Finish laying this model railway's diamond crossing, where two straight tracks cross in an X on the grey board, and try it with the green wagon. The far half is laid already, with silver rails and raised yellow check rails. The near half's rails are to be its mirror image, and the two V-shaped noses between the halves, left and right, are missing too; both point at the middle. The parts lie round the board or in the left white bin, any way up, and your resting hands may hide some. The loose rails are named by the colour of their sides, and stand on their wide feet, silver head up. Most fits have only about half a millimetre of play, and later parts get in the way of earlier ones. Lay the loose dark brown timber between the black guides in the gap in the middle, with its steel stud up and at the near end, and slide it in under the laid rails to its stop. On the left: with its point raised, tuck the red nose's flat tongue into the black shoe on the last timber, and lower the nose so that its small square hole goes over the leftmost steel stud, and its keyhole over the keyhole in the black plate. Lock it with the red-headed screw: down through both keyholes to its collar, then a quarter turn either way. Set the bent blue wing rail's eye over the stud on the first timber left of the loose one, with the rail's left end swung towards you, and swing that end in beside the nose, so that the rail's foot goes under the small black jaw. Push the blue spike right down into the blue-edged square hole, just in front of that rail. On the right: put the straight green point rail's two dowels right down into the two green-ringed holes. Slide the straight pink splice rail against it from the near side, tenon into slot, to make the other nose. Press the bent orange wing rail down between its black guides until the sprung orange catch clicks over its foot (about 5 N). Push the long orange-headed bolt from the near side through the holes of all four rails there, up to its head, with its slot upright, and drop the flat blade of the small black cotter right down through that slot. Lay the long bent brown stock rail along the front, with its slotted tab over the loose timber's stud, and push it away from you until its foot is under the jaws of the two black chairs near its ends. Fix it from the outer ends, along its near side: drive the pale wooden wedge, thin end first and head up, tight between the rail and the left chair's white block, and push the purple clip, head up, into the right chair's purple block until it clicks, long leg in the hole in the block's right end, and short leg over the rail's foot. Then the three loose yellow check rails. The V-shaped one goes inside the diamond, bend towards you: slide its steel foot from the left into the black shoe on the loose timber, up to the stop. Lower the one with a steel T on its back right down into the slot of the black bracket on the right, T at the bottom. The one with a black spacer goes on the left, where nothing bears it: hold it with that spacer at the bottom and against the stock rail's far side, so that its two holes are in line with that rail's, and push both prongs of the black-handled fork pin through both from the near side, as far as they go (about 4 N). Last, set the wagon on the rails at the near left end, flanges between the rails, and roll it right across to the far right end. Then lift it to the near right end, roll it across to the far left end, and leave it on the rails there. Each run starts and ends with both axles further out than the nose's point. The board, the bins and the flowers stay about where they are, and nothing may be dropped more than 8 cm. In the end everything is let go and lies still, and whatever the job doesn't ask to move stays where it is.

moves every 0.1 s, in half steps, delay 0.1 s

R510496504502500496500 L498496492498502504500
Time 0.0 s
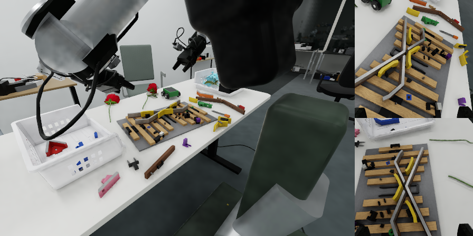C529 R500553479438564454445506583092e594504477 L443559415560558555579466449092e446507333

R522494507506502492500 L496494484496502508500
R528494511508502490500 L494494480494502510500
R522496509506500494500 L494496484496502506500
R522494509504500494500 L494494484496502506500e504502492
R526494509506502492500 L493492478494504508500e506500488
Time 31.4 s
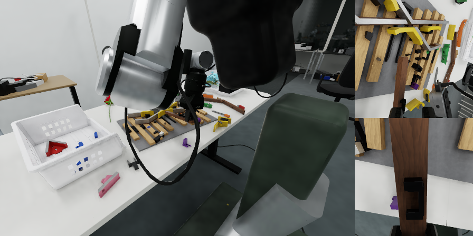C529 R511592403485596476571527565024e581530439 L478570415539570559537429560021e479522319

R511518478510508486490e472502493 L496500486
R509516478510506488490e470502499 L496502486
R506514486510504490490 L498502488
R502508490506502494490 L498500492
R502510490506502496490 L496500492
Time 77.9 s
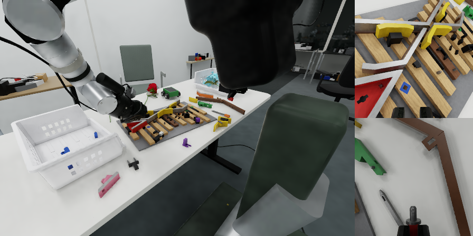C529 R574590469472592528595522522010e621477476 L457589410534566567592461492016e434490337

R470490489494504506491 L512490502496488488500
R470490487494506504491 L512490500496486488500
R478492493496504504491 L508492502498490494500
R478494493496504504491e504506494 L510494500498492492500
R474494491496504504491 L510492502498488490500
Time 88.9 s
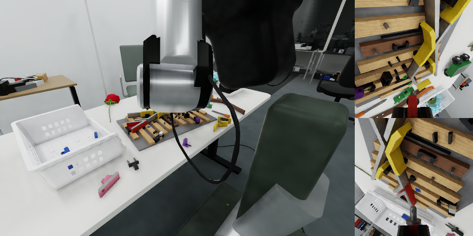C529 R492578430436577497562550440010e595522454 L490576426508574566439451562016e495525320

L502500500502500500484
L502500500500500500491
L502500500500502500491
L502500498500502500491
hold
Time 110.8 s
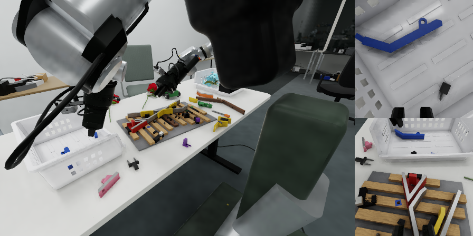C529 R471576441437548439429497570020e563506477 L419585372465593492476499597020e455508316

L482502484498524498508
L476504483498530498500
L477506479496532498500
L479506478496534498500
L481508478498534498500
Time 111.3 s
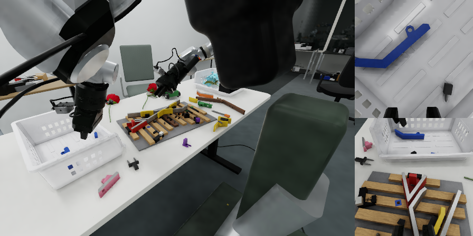C529 R471576441437548439429497570020e563506477 L415586370466594500501500600030e452501312

L479508478498532498500
L479510478496532496500
L480510480496532498500
L480510482498532498500
L482512482498530498500
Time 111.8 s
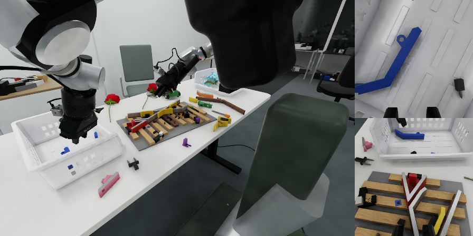C529 R471576441437548439429497570020e563506477 L410589366470595510533501594030e449494309

L486506486498518500500
L488506488498516498500
L488508490498520498500
L484508488498518500500e496496502
L490506492498512500500e500500500
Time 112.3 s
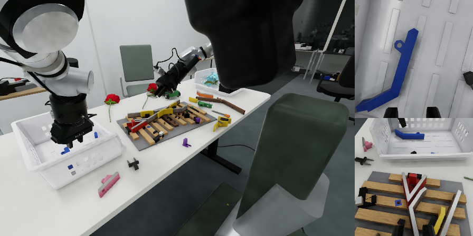C529 R471576441437548439429497570020e563506477 L407591363474596514551501586030e447491309

L492506494500508498500
L494506496500512498500
L490506492498512500500
L492506492500512500500
L492504494500510498500
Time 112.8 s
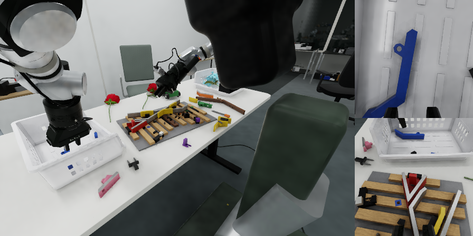C529 R471576441437548439429497570020e563506477 L405593362477596517561501579030e446490310

L492504494498508498500
L492502496500506500500
L494504494500506500500
L494506494498506500500
L494504496498506500500
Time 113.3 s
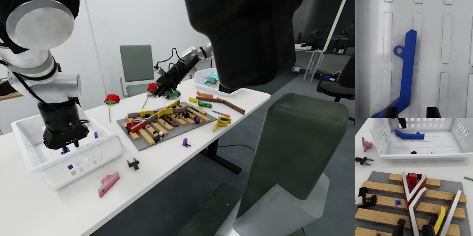C529 R471576441437548439429497570020e563506477 L403594361479596518566501575030e445490311

L496504498500506500500
L496506496500506498500
L496506494500508498500
L494504496500506500500
L496504496500506500500
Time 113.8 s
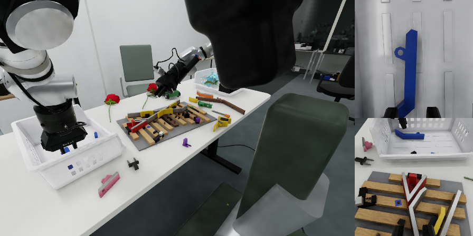C529 R471576441437548439429497570020e563506477 L402595360481596519571500570030e444490312

L496506498500506500500
L498504498
hold
hold
hold
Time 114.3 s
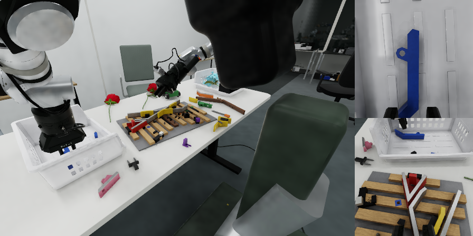C529 R471576441437548439429497570020e563506477 L401596359481596520573501568030e444491312

hold
L498510502
L496522504
L496526506
L496526508
L496524508
L498524506
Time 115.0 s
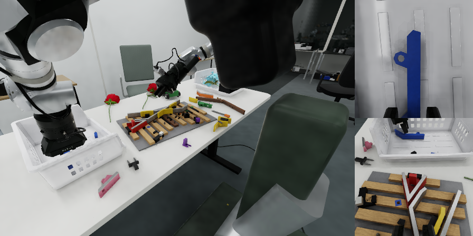C529 R471576441437548439429497570020e563506477 L400601360481596519573501568030e445495315

L498516504
L498512504
L496512504
L498512502
L500508502
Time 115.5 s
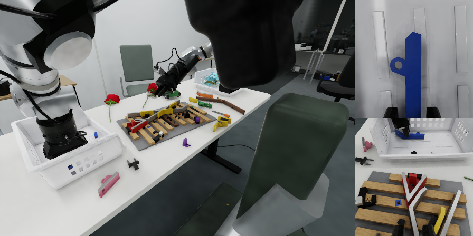C529 R471576441437548439429497570020e563506477 L400605361481596520573501568030e445498318

L500504502
L500502502
L500502500500500500476
L502502500500500500476
L502500500500500500488
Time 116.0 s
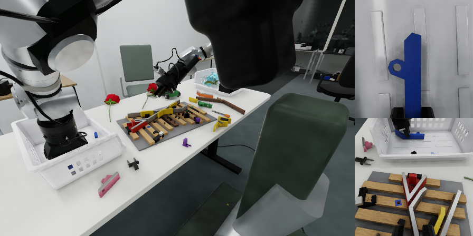C529 R471576441437548439429497570020e563506477 L399606362481596520573501568017e445499319

L502500500500500500492
L500500498500500500492
L500500498500500500492
L500492498
L500482498
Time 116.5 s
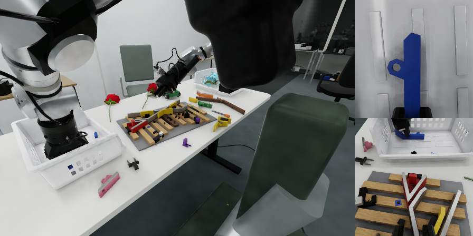C529 R471576441437548439429497570020e563506477 L400606362481596520573500568015e445499319

L496464498
L496452498
L496468498
L498490498
hold
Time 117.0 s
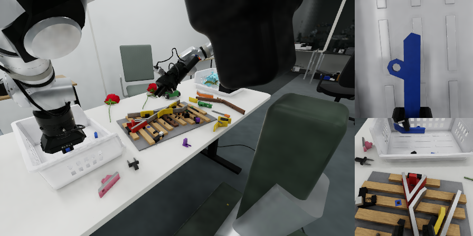C529 R471576441437548439429497570020e563506477 L400599362481596520573500568015e444493315

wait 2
R500498496496502498500 L502486500502496498490
R500496492492502496500 L504476502504492496490
R502496490490502494500 L502472502506492496490
R502498492492502494500 L504472504506490494490
R502498494494502496500 L504470504506486494490
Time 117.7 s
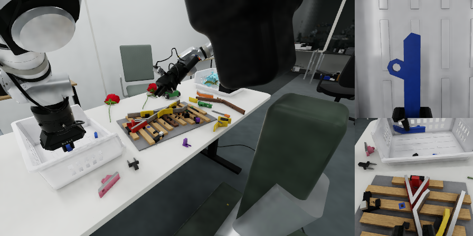C529 R472576440438547437430503571020e563507477 L401594362483596522569496572015e444490313

R500496494494502498500 L504470504508488494490
R502496494494502496500 L506472502508488492490
R502498494494502496500 L504476502506490494490
R502496494494502498500 L504476504506488494490
R502496494492502496500 L506474504508486492490
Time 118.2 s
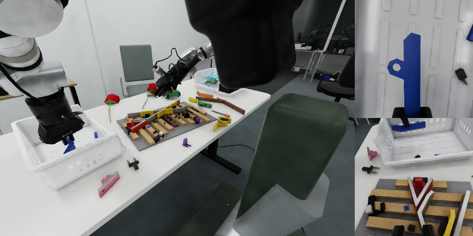C529 R472575439438545436431508572020e563507477 L403588364487596526560487579015e443485310

R502496494492502496500 L506472504508486492490
R500498494494502496500 L506472504508486492490
R502498494494504496500 L508472506508486492490
R502498492492502496500 L508472506508484490490
R504496492492502496500 L508474508508484490490
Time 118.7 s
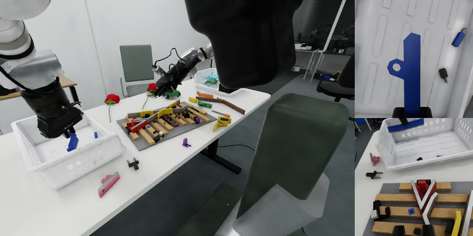C529 R472574437438543434433515573020e563507477 L405581365491594532547476585015e443480307

R502498496494502496500 L506478506506486492490
R502496494492502496500 L508478506508486490490
R502498494492504496500 L508474506510484490490
R502498492492504496500 L508474506508484490490
R502496494494502496500 L506482504504488492490
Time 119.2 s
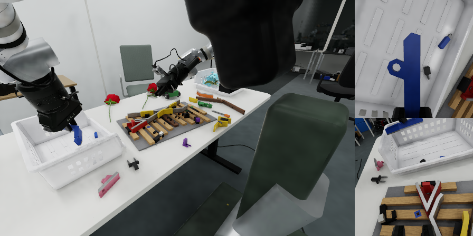C529 R473574435438541433436523573020e564508476 L408575367495593538531466589015e444476305

R502494492492502496500 L508480506506488490490
R502494492492502496500 L512476508508484486490
R504496492492502496500 L510474508508484486490
R502496492494502496500 L506484504504490492490
R502498492492502496500 L508484504504488492490
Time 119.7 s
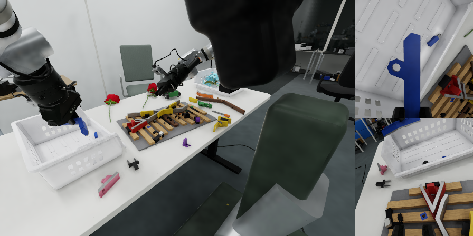C529 R473573434438538432438530573020e564508476 L410569369500590543516458589015e444472304

R502496492492502496500 L512478508508484486490
R504496492490504494500 L512476510508482486490
R504496492490504494500 L512478508506482484490
R504498492490502494500 L514476510508482482490
R504496490490502496500 L512478508508484484490
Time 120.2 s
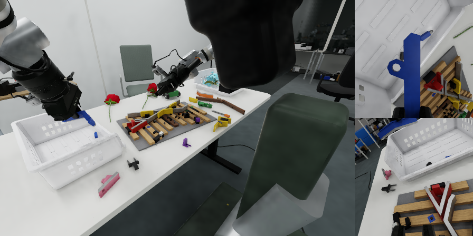C529 R474571432438535430442538572020e565509475 L413564371505587548496452588015e445469302

R504496490492504496500 L514480508506484484490
R504496490490504494500 L516478510506482482490
R504496494490502494500 L514480510506484484490
R504498494490502494500 L514482508504484482490
R504496490490504494500 L516480510506482480490
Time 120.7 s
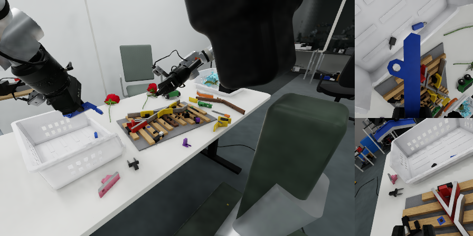C529 R475570429437532429445547569020e565509475 L417559373511583554474450582015e446467301

R504498490492504494500 L512482510506484484490
R504496492492502494500 L514484510504484482490
R504496494490502494500 L516482510504484480490
R506496494490502496500 L514482510506486482490
R504498494492504496500 L514486508504488484490
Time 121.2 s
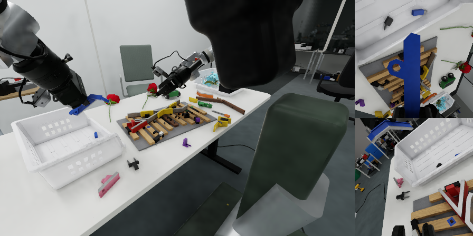C529 R475569427437529428449555566020e566510474 L421554376516579560453453575015e447466300

R502498494492504496500 L514488510504488484490
R502496492494502496500 L512488510504488484490
R502496492494502496500e498496504 L510490508504490486490
R502498496 L508494504502494492490
R502500500498502498500 L506494504502494492490
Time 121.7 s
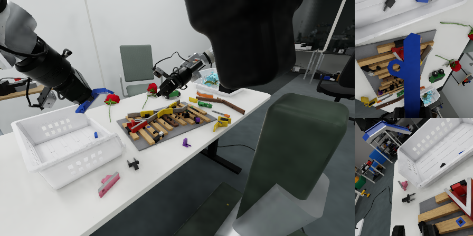C529 R476569425436526428453561564020e566511474 L424551378520575563440458568015e447466299

R500498500496502498500 L506492506502494490490
R502498498494502498500 L506492506502492490490
R502498498496502496500 L506492508502492490490
R502498496496502496500 L506494506502494492490
L506494506502496492490
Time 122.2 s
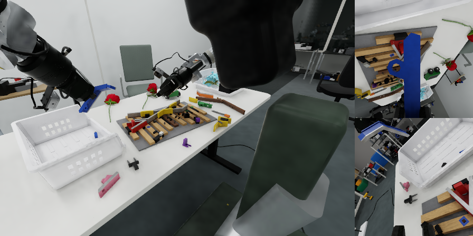C529 R476568424436525428455564562020e567511474 L425550379522572565433463564015e447466299

R502500500498500498500 L506494504502496492490
R502498498496500498500 L506496504502496494490
L506496506502494492490
R500500498496502498500 L506496506502494492490
R500498498496502498500 L506496506500496492490
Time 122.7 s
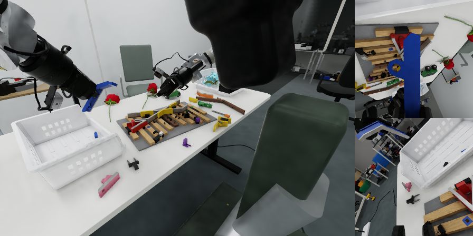C529 R477568424436524427456566561020e567511474 L427549380524570567428467560015e448466299

R502498498496502498500 L506494506500496492490
R500498498496502498500 L506494506502496492490
R500498496496502498500 L506494504502494492490
R500498496496502498500 L506494504502494492490
L504496504502496494490
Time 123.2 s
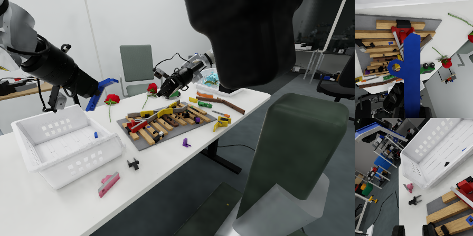C529 R477568423435523427458569559020e567511474 L428548380526568568423472557015e448466299

L502498504
hold
hold
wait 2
R502496496494502496500 L508494506500492486490
R504494490488504494500 L518488512501484474490
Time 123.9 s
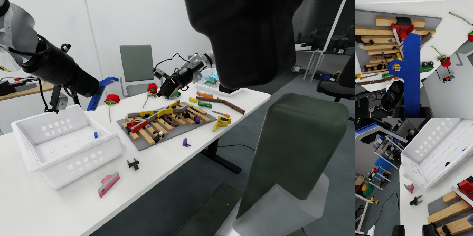C529 R477567423435522428459570558020e568511473 L429547381527567570420475555015e448467299

R504498492492502496500 L514492510502490482490
R504498492492502494500 L516494510502490480490
R504496490488502492500 L520490514501486472490
R504498492492502496500 L514494508502492482490
R504498492492502496500 L514494508500492480490
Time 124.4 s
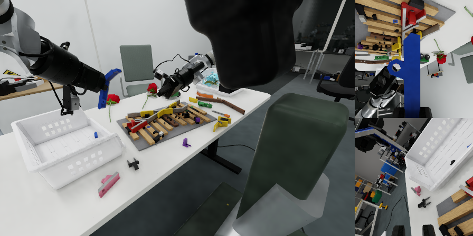C529 R477566421434519427464577552020e568512473 L434545384532559574411493545015e448468299

R504496490488504494500 L520492514499486470490
R504496488486504492500 L522492515499486466490
R504496488486504492500 L524494515499486466490
R504494486486504494500 L522496515499486466490
R504494486486504494500 L524496515499488466490
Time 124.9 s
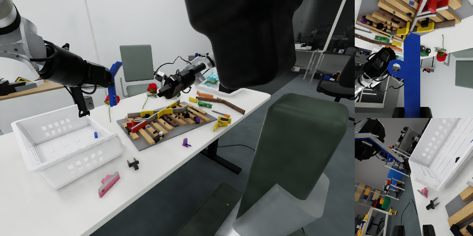C529 R478565418432515428471585545020e570514471 L439543387538550577408520533015e448471299

R502496486486504492500 L522498515499488466490
R502496488486504492500 L522500515497488464490
R502496488486504492500 L522502515497490464490
R502496488486504492500 L520502516497492464490
R502496486486504492500 L520504516497492464490
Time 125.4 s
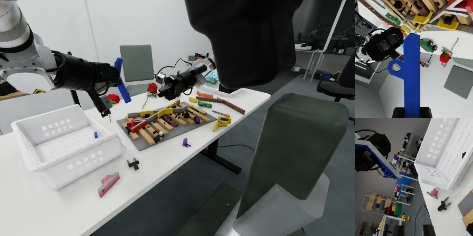C529 R478564415430510429479592534020e571515469 L445543391545538581417551522015e448477301

R502496486488504492500 L520506516497492464490
R502496488488504494500 L522510515495494464490
R502496488486504494500 L522510515495494464490e512544510
R500498488486504492500 L520512516495494464490e514548510
R498498490486504492500 L518514516497494464490
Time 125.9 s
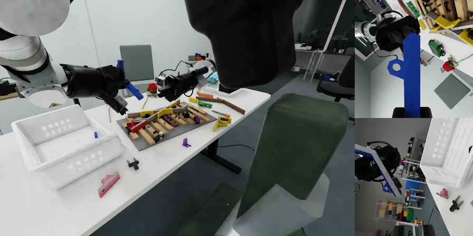C529 R478562412428506431486596523020e572517467 L450546394550526582438577514015e449486303

R498498490486504492500 L518516514495498466490
R500498490488504492500 L518518514495498466490
R500500494492504496500 L510510510497498478490
R500500492492502496500 L510512508498500480490
R498500492492502496500e496500498 L510516508495500476490e514536516
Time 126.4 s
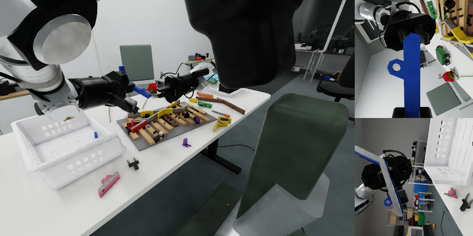C529 R477561410425503433492599513020e573519465 L454550397554515583461592509015e451495308

R498500492492502496500 L512516510495500478490e516538516
R496500492496502496500 L508514510498498482490
R496500494496502496500 L506514508498500484490
R498498492 L508514506498502484490
R496500494496500498500 L506512506498500486490
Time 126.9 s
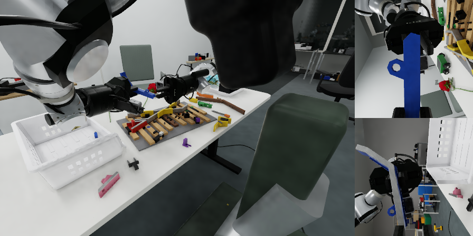C529 R476561408424502435496600507020e572519464 L457554398556508582479598505015e453502312

R496500494496500498500 L506512506498500486490
L504506504498500492490
R500502498498500500500 L502506504500500496490
R500502498 L502508502500500494490e510516510
R498502498498502498500 L504510502498500494490
